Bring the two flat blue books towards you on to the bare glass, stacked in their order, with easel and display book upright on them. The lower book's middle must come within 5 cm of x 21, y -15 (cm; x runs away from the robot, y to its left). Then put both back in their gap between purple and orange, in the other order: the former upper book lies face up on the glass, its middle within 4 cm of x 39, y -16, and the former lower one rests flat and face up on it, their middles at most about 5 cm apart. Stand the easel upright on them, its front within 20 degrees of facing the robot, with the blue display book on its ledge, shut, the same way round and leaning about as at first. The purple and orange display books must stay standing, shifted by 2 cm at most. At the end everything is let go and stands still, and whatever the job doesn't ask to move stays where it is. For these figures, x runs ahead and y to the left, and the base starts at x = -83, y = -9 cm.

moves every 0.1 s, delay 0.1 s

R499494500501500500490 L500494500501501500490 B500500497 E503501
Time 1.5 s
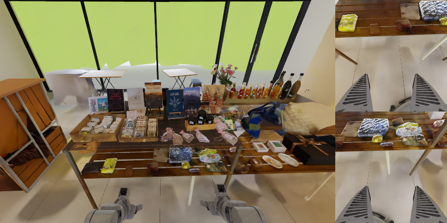C530 R561715358499585553600501500119e553613237 L448718354499586550600501501119e437613235 E500530

R499488500502500500490 L500488500501502500490
R498485499 L501486498501503499500
R498486498501500500500 L502486498500503499500
R497485499 L502487498500503500500
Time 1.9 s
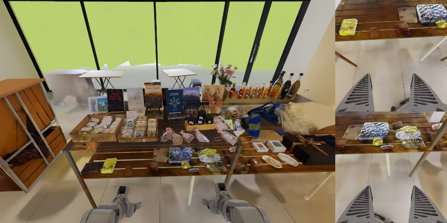C530 R561710359499584555600501500108e553613235 L448713355500585552600501498108e436612234 E500530

R497488499501500500500 L502489499501503500500
R497488499502500500490 L502489498501503499490
R497487498502500500490 L502488497500503499490
R496486499 L502487498500503499500
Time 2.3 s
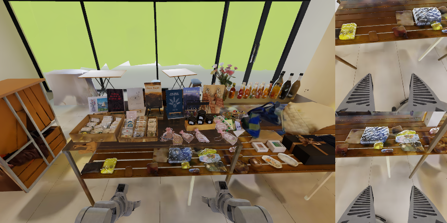C530 R561705359499582557600501500100e552612232 L448708355503585553600500494100e433611232 E500530

R496486499502499500500 L502486498501503499500
R496485499 L502486498501503499500
R497488499502500499500 L501490498
R497488499502500499490 L500489498501502500489
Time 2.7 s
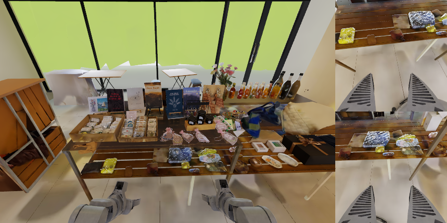C530 R560699359499581559600501500098e552612230 L449703355506584554600500490098e430611231 E500530

R496487499502500500490 L501487498501503500489
R496485500 L502487498500503499500
R496486499501500500500 L502486499500503499500
R496486500 L501486499501503499500
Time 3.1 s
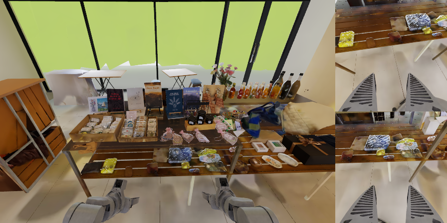C530 R558693359499579561600501500087e551611228 L449697355508583555599499487086e428610230 E500530

R497489499501500500500 L501488499
R497488499502500500489 L501489498501502500490
R496487499502500500489 L502487499501503500490
R495485500502499500500 L502487498501503499500
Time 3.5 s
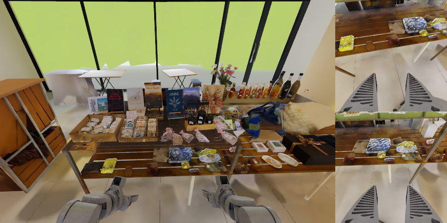C530 R557688359499578562600501500078e551611226 L450692355510582556599500483078e425609229 E500530

R496485499 L502486499
R496486499502500499500 L502487498500503499500
R496488500 L502489499
R495488500502500500490 L500488500501502500490
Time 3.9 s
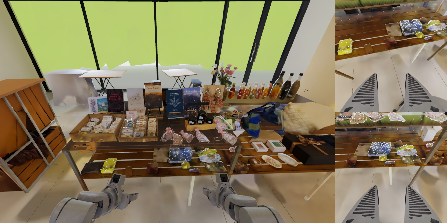C530 R556683359499576564600501500075e550610224 L450687355513582556598499480076e423608229 E500530

R496486500502500500490 L503486500501503500490
R495486499 L503486499501503500495
R495486499501500500500 L502486499501503499500
R495486500502500500500 L503486499501503499500
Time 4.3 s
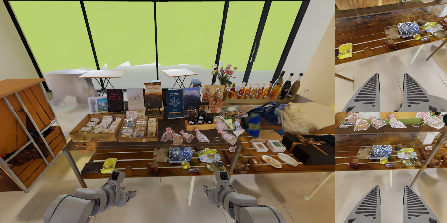C530 R554677360499575566600501500065e549610223 L451681355515581557597499476065e420607229 E500530

R496489500 L502489499
R496489499501500500490 L503489499500502499489
R495486500502500500490 L503487500501503499489
R494485500 L503485501501503500500
